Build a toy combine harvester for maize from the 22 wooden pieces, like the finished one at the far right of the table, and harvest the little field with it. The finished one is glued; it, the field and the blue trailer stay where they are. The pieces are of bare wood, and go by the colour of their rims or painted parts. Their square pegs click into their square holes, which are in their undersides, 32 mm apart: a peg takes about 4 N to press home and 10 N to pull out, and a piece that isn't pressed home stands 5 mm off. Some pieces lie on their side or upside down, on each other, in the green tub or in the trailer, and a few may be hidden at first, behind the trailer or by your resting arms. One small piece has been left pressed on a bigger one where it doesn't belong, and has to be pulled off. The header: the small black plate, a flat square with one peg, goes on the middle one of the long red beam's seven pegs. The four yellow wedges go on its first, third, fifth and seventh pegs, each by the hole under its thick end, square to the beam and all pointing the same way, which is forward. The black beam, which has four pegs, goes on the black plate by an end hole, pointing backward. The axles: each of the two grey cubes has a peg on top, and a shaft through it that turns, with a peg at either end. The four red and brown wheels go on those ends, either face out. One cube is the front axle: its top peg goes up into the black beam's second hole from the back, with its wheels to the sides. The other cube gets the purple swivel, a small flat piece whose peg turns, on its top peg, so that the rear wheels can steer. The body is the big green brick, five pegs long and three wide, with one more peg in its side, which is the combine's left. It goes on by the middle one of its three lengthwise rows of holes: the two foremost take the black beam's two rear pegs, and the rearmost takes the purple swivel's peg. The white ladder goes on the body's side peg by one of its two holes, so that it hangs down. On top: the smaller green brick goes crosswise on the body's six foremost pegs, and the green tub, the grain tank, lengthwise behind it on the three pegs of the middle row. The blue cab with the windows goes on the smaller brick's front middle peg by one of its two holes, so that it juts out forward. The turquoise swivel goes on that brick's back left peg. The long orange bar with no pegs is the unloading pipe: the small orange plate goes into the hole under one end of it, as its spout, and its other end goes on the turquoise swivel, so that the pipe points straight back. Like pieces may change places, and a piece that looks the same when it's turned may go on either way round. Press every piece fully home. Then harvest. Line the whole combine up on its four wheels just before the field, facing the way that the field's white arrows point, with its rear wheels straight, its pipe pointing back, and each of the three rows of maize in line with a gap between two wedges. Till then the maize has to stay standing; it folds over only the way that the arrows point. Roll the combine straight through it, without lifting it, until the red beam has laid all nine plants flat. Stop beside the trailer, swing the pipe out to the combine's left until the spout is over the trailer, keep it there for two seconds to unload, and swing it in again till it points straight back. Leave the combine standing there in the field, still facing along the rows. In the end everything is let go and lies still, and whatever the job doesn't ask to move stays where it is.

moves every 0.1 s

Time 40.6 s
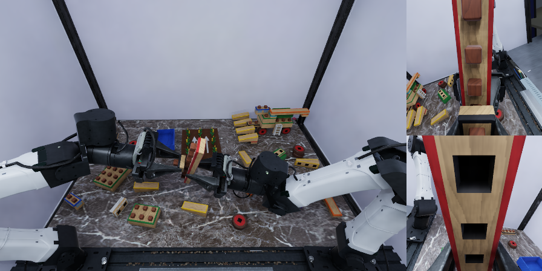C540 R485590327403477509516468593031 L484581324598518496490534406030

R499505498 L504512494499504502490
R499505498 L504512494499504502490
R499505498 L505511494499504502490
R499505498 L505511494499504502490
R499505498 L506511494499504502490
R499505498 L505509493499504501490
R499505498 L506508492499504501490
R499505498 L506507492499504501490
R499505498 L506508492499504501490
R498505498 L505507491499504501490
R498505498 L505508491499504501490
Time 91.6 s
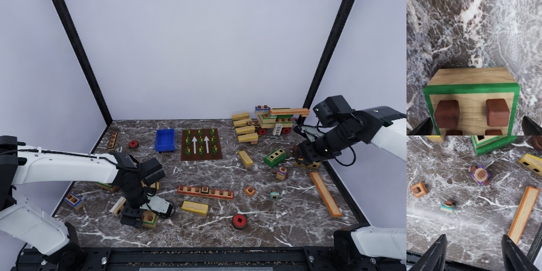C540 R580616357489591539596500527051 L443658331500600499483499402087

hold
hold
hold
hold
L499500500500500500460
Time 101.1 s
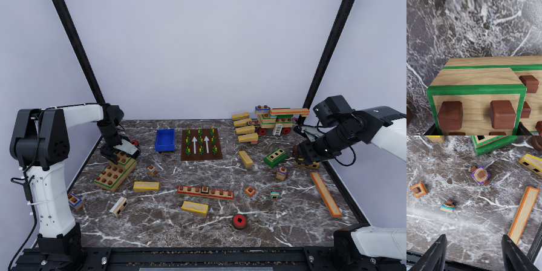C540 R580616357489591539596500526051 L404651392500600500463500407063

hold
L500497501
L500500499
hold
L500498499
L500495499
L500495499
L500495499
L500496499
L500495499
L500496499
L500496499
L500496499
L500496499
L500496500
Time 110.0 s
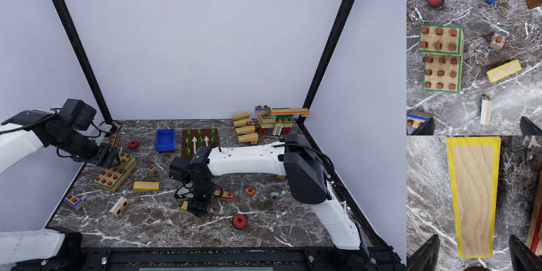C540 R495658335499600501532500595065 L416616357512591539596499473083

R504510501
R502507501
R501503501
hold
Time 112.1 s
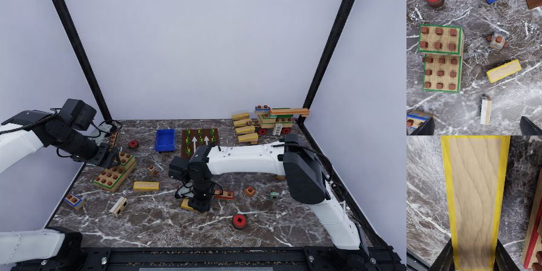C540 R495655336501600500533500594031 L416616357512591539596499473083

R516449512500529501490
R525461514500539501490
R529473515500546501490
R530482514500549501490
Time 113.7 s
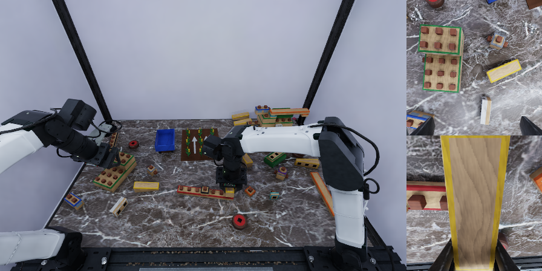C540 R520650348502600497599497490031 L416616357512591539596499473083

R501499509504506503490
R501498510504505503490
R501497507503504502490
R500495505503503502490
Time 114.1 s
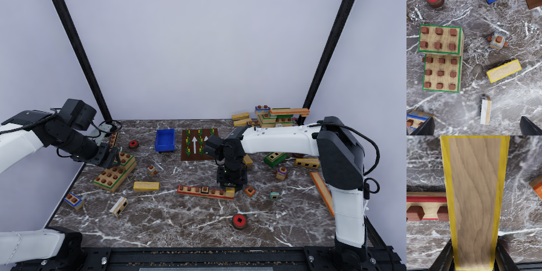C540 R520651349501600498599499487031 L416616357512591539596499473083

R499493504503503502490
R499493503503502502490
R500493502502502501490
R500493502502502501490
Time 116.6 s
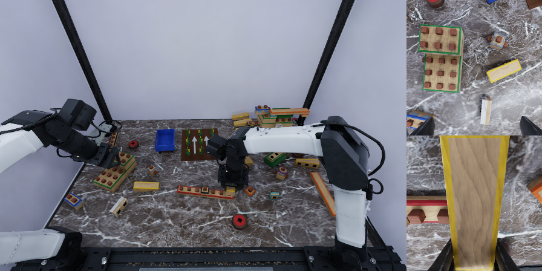C540 R521651350499600501599501484031 L416616357512591539596499473083

R500504502
R500504501
R500504501
R500504500
R500503500
hold
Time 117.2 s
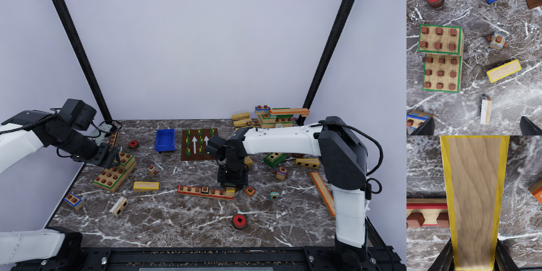C540 R521652351500600500599500484031 L416616357512591539596499473083

hold
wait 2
R499500500
R498501501
R498501501
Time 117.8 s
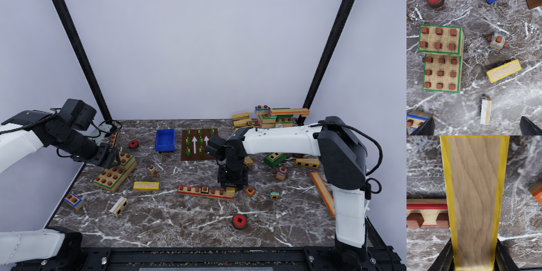C540 R521653351500600500599500485031 L416616357512591539596499473083

hold
R498499501
R498498501
R498498501
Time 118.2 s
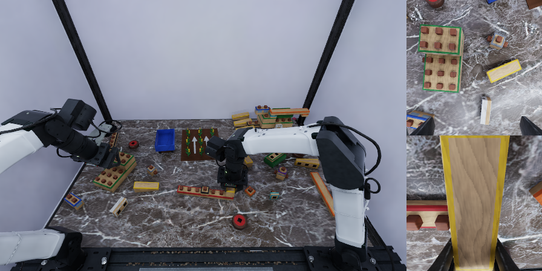C540 R521653351500600500599500485031 L416616357512591539596499473083

R498498501
R498498501
R498498501
R498498501
R499498501
R498498501
R498498501
R499498501
R499499500
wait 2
R500502500
R500505500
R500505499
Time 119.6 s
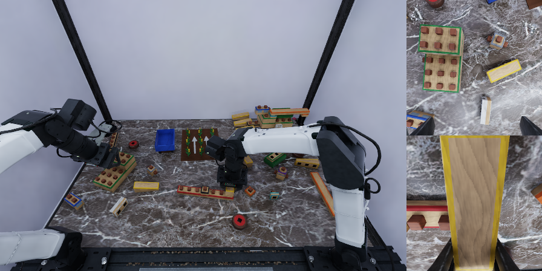C540 R520653351499600501599501485031 L416616357512591539596499473083

R501505499
R502505498
R503505498
R503505497
R503505497
R503505497
R504505497
R504505497
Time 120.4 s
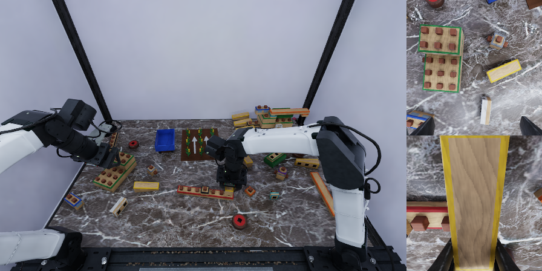C540 R520653351499600501599502485031 L416616357512591539596499473083

R503504497
R502503498
R502503498
R501493499
R500484500500500500490
R499484501
R499484501
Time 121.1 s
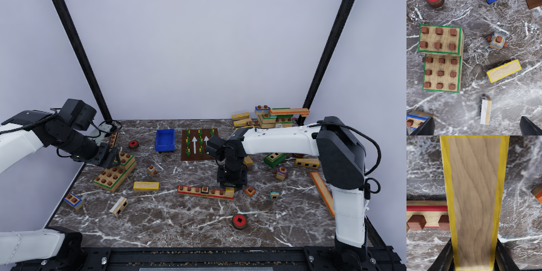C540 R520653351499600501599501485031 L416616357512591539596499473083

R498489500
R499492498501499500490
R499493498
R499494499
R500495500
R500495500
R500495500
R500495500
R500495500
R500495500
R500495500
R500495499
R500495499
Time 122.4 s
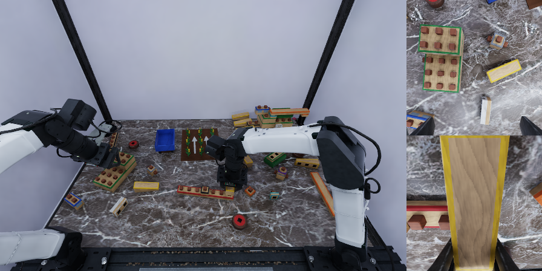C540 R521653351500600501599500485031 L416616357512591539596499473083

R499495499
R499495499
R499495500
R499496501
R499497501
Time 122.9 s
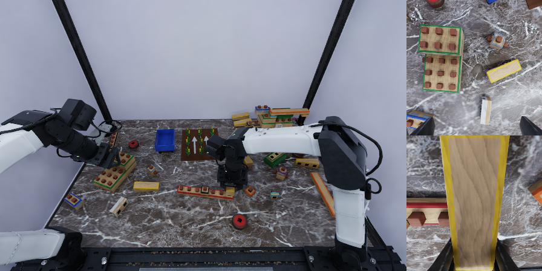C540 R521652351500600501599500485031 L416616357512591539596499473083

R499498501
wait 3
R499501501
R500502502
R500503502
R501504502
R501504502
R501504502
R501504502
R500504502
R500504501
R500504500
R501504500
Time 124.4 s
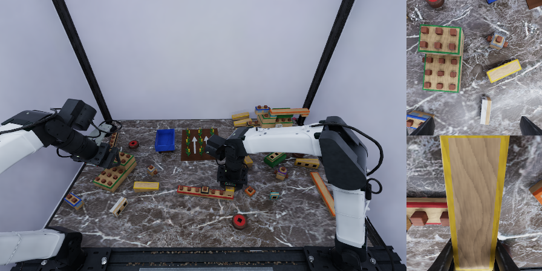C540 R520652351499600502599501485031 L416616357512591539596499473083

R502504499
R502503499
R501502499
hold
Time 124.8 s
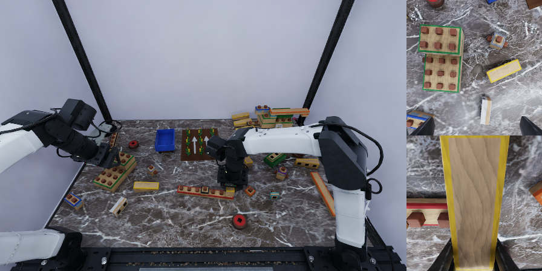C540 R521652351500600501599501486031 L416616357512591539596499473083

hold
R500503500
R500505500
R500505500
R501504500
R500503500
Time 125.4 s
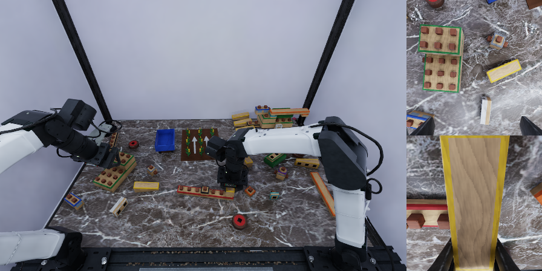C540 R521653351499600501599501486031 L416616357512591539596499473083

R501503500
R501503500
R501503500
R501502500
R501502500
R501502500
R500502500
R500502500
R500502500
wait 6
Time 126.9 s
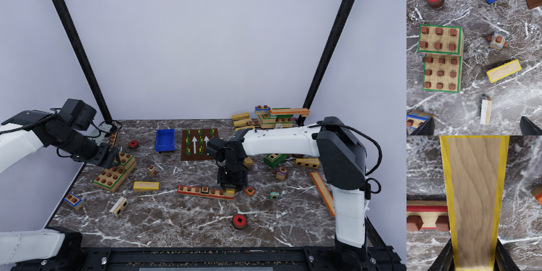C540 R521654351500600501599500486031 L416616357512591539596499473083

R500501500
R500504500
R500503500
R500503500
R500502500
hold
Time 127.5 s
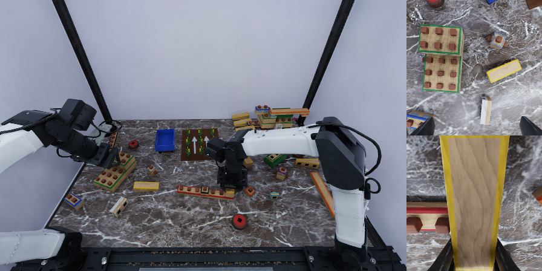C540 R521654351500600501599500486031 L416616357512591539596499473083

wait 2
R500502500
R500503500499501500490
R500504500
R500504500
R502507499499501499490
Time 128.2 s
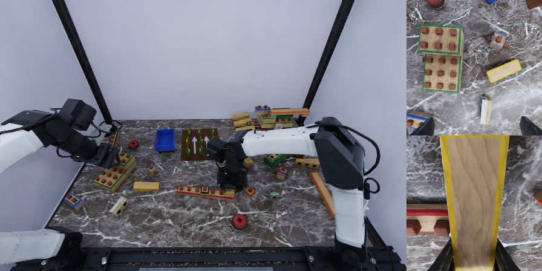C540 R521655351500600501599500486031 L416616357512591539596499473083

R504511497498501498490
R506516496497501496490
R507519494496501495490
R507518494496501495490
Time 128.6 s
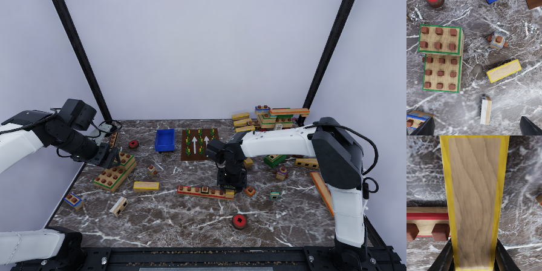C540 R521656351500600501599500486031 L416616357512591539596499473083

R507514495497501496490
R507514495497501496490
R508514495497501496490
R504505497498501498490
R500495500500501500490
R500495500
R500495500
R499496500
R499495500
R500496500
R500495500
R499496500
R500496500
R500496500
R500496500
R500496500
R499496500
R499496501
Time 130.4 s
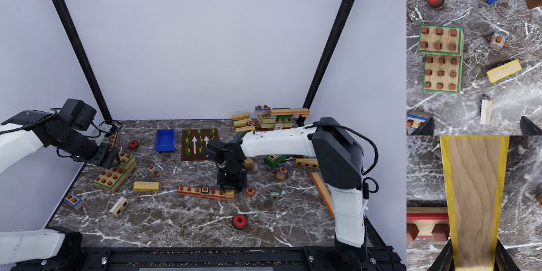C540 R521656351501600501599499485031 L416616357512591539596499473083

R499496501
R499497501
R498498502
R498498502
R498498502
R498498502
R498498502
R498499502
R498499501
hold
R498499501
R498499501
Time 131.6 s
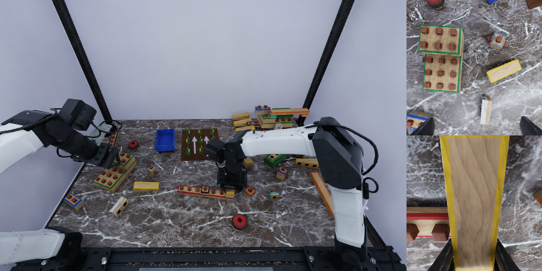C540 R521655351501600500599499484031 L416616357512591539596499473083

R499501501500499501514 L502502502498505503482
R499503501500499501513 L504504503497510505482
R499503500500499501513 L508506505495518509488
R500503500 L510507504494523511500
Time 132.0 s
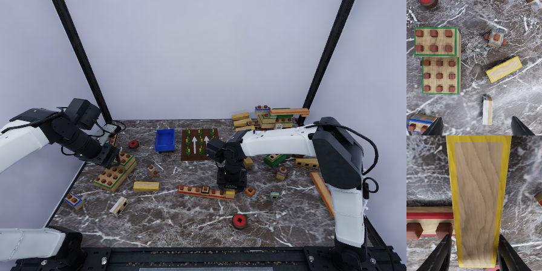C540 R521655351500600501599500484043 L418617359512593536593502464066

R501484498 L512508503493530513500
R502466497 L511510502492535514500
R504442498 L512512501490540515500
R508428497 L512514500489542515500
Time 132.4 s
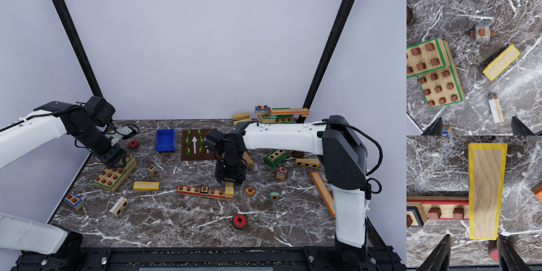C540 R518644354495600504599505484043 L422620361510596525577509436066

R530433501500495499500 L513517498488544514500
R552446505500492498500 L513519497488545513500
R574465507502487497500 L513526496488546512500
R581476510504484497500 L513532496487546511500
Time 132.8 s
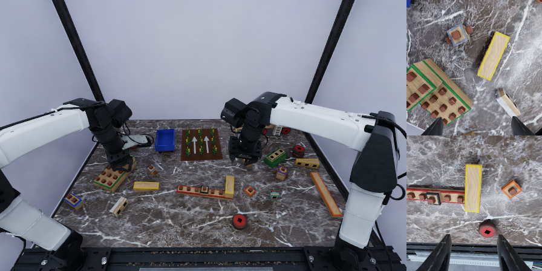C540 R530622360488599512598513487043 L427627363505599511543508410066

R583489504507481496500 L510543494488540509500
R578494502509478496500 L507550494490534507500
R576499498512477495500 L503546495494523504500
R573500498516476494500 L500542494496515503500
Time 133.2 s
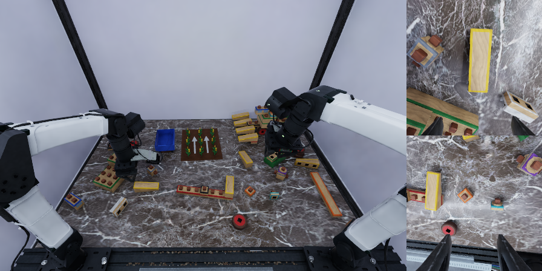C540 R557615360487597522599513500043 L430641362501600501514501401066

R565504495516476492500 L500526496498509502500
R558506493516477491500 L500515497499505501500
R542509494513480490500 L499508496498504501500
R531512495509482490500 L498507494497502501500
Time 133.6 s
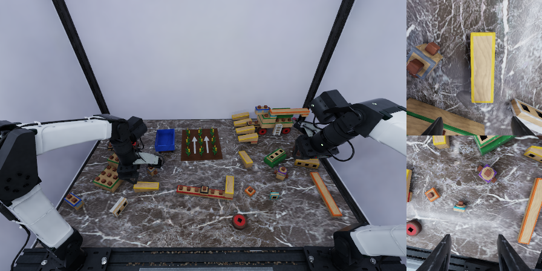C540 R577612356489592539599506516043 L430644363501600503510503401066

R514513499504486492500 L497507491496502502500
R504514504500490495500 L496507491496502502500
R499516505498493496500 L496506491496501502500
R497516505497495498500 L497505493497501502500
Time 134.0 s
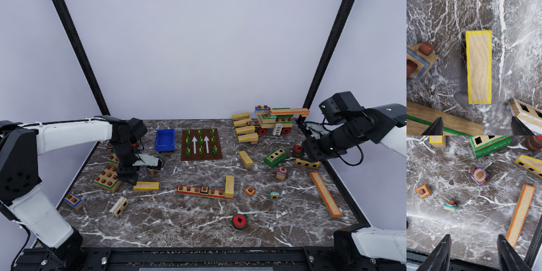C540 R580611355489590543597501524043 L430645362501600502508502400066

R497516504497496498500 L498502496
R497517504496497498500 L499501497
R497513503497498499500 L499500498
R498508503 L499500498
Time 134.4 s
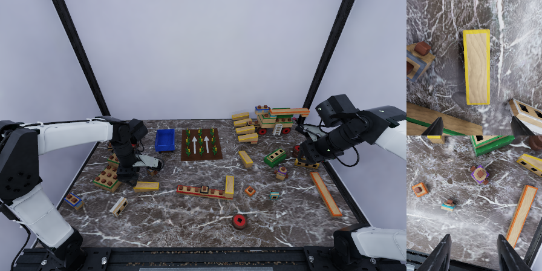C540 R580614356490591540597499526043 L430646362500600501508501400066

R498503501
hold
hold
R499499498
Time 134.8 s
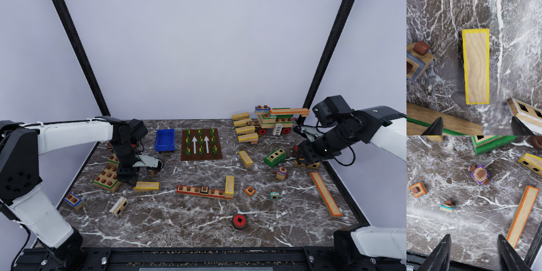C540 R580616357490592539597499526043 L430646362500600501508501400066

R499499498
hold
hold
hold
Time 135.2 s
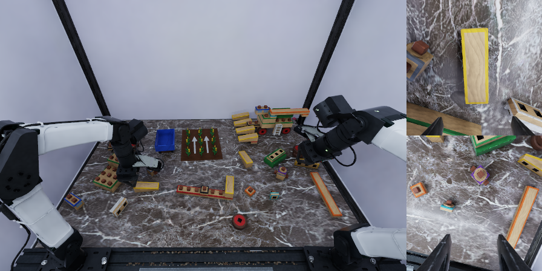C540 R580615356490591540597499526043 L430646361499600500508501400066

hold
L500505499
L500511499500499499500
L500518500
L502522504
L504526507502499498500
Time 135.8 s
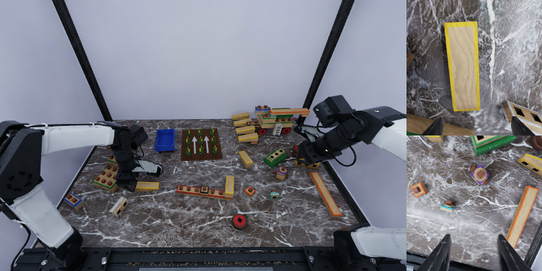C540 R580615356490591540597499526043 L428651359498600497508497400066

L505527509503499498500
L505524511503499498500
L505520512504499497500
L505511512504499497500
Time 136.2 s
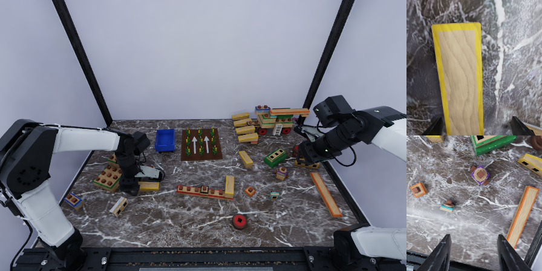C540 R580615356490591540597499526043 L429658359497600496508497400066

L504505511504499497500
L504501509504499497500
L503501508503499498500
L503501507502499498500
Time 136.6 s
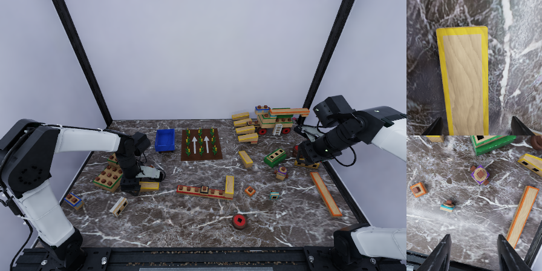C540 R580615356490591540597499526043 L429659360498600498508498400066

L502500506502499498500
L502500506
L502500504
L502500503
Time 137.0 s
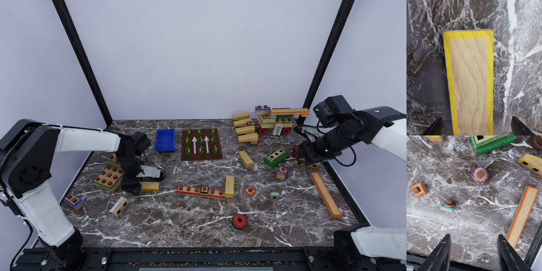C540 R580615356490591540597499526043 L429660361499600500508500400066

L502500501
hold
hold
hold
L500499500500500500460
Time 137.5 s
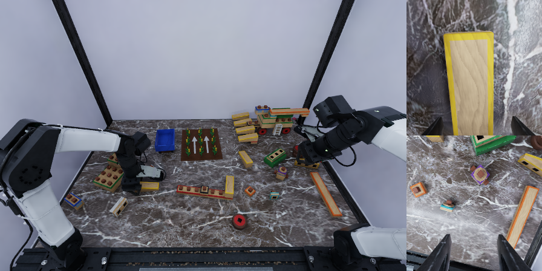C540 R580615356490591540597499526043 L430660361499600499508500400059

L500499500500500500460
L500499501500500500460
L500499501500500500469
L500499501500500500470
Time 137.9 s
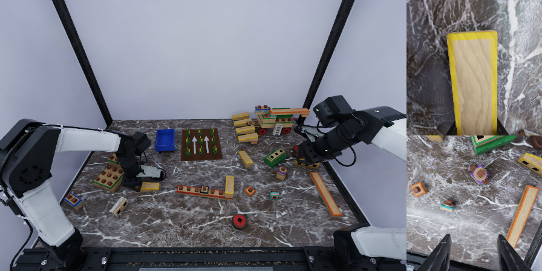C540 R580616356490591539597499526043 L430660361500600500508500400031

L500499501501500500470
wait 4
L502484501500498500490
L503469502500496500490
L517460506500483500490
L529457507500471500490
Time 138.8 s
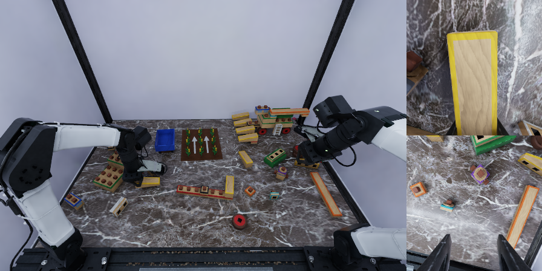C540 R580616356490591539597499526043 L432653364501600501515501401031

L538466502499461500490
L541479496497455501490
L539493492494451502490
L539498491493449502490
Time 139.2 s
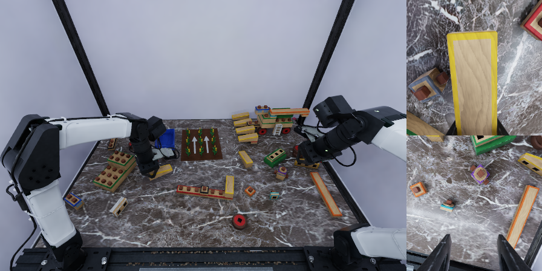C540 R580616356490591539597499526043 L445645366502600503545502411031

L542496492495448501490
L543494492497448501490
L543495489497449501490
L541496488497450501490
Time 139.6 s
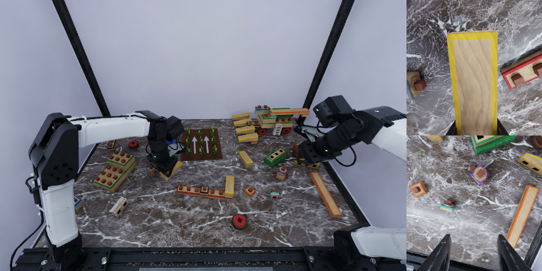C540 R580616356490591539597499526043 L461644365502600502582499443031

L535498487497454502490
L529498487497459502490
L520504489498469502490
L512510491498477502490
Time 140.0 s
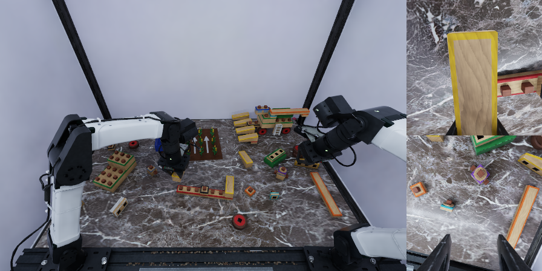C540 R580616356490591539597499526043 L471644362502600500597498474031

L506513492498485502490
L505514493499491502490
L505513492500495502490
L505513491500497502490
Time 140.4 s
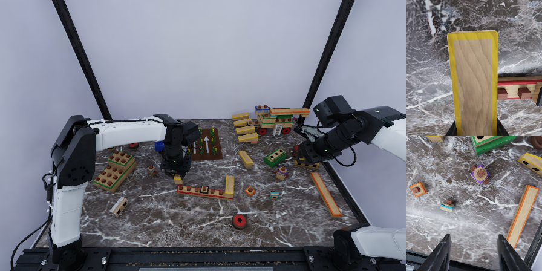C540 R580616356490591539597499526043 L473646360502600500599498483031

L503512492
L500510495
L499509496
L498508496
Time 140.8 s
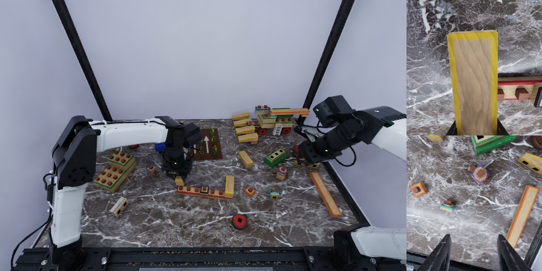C540 R580616356490591539597499526043 L474647360502600500599498484031

L498508496
L498508496
L498507496
L499504498
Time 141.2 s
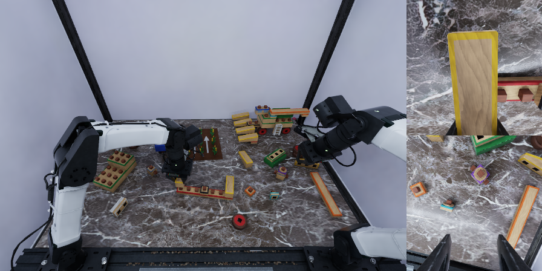C540 R580616356490591539597499526043 L473649358501600499599499485031

hold
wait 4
L499502501
L499505501
L499508501
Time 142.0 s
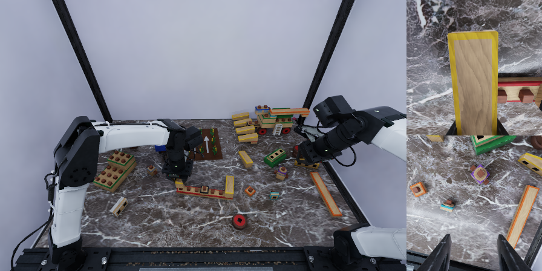C540 R580616356490591539597499526043 L473650358501600499599499485031

L499510500
L499508500
L500505500
L500502500
